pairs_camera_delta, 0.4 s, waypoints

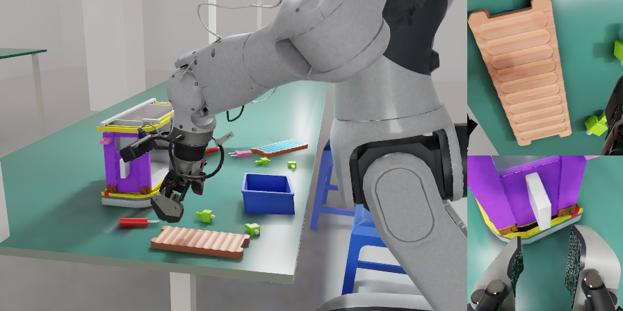R -135 -91 1473, -59 59 -55, -76 -19 62, 32. L -99 96 1005, -17 88 45, 43 -35 83, 102. Camera 452, 0 -96 -29

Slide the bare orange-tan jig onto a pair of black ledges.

R: position x=+0 y=+0 z=+1 rotation rx=-0.1 ry=+0.0 rz=+0.2 grip=+1 | L: position x=+39 y=+40 z=-10 rotation rx=-9.8 ry=-7.9 rz=-13.7
